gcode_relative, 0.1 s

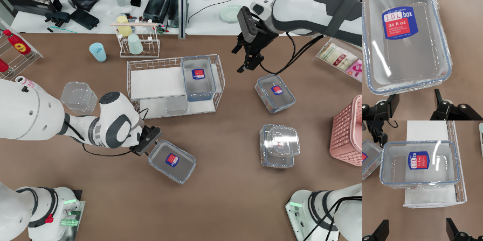R 503 -199 325, -5 40 -91, 99 13 0, 88. L 238 143 47, -22 -26 -94, -75 66 0, 58. Camera 1 4 909, 40 1 -91, 1 -100 0

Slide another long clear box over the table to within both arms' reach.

T2 G91 G1 X5.6 Y6.6 Z12.6 A0.0 B0.0 C0.0 S57.4
